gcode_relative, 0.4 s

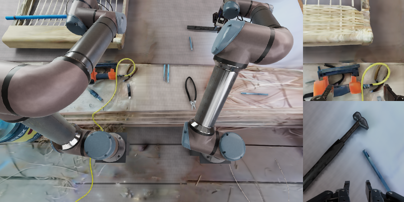R 765 -375 126, -1 -5 -100, -82 -56 3, 31. L 569 331 250, 2 0 -100, -4 -100 -1, 87. Camera -35 57 999, 32 1 -95, 1 -100 0

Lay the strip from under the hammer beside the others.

T1 G91 G1 X-63.7 Y-4.5 Z-15.6 A0.1 B0.8 C22.2 S31.1
T2 G91 G1 X0.0 Y0.0 Z0.0 A0.0 B0.0 C0.0 S87.3
